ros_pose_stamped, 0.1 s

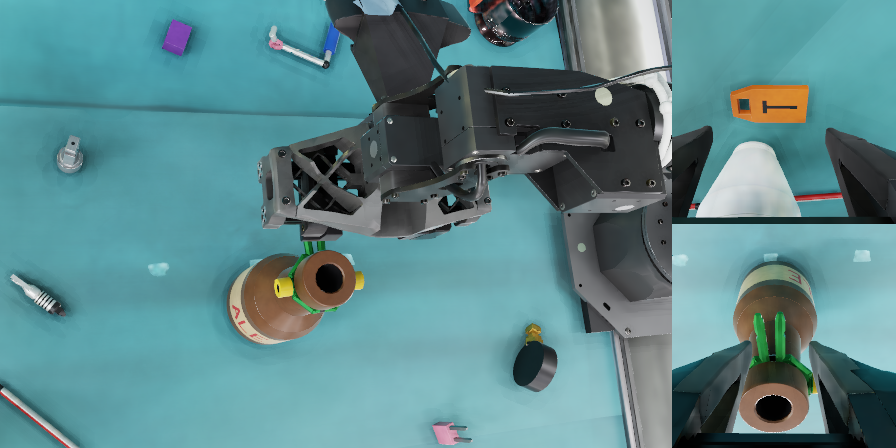R 2 -20 179, -1 -2 -100, -1 -100 2, 30. L -194 317 44, 15 -20 -97, 80 60 0, 61. Camera -114 199 696, 19 -38 -90, -9 -92 37
right_pose: {position: {x: 0.0017, y: -0.0205, z: 0.1790}, orientation: {x: 1.000, y: -0.003, z: -0.004, w: 0.009}}
right_gripper: {position: 0.0295}
left_pose: {position: {x: -0.1941, y: 0.3169, z: 0.0440}, orientation: {x: 0.443, y: 0.887, z: -0.056, w: 0.114}}
left_gripper: {position: 0.0609}

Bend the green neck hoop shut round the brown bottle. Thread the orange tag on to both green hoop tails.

right_pose: {position: {x: -0.0011, y: -0.0150, z: 0.1771}, orientation: {x: 1.000, y: 0.022, z: 0.000, w: 0.005}}
right_gripper: {position: 0.0303}
left_pose: {position: {x: -0.1926, y: 0.3126, z: 0.0321}, orientation: {x: 0.437, y: 0.891, z: -0.051, w: 0.113}}
left_gripper: {position: 0.0617}
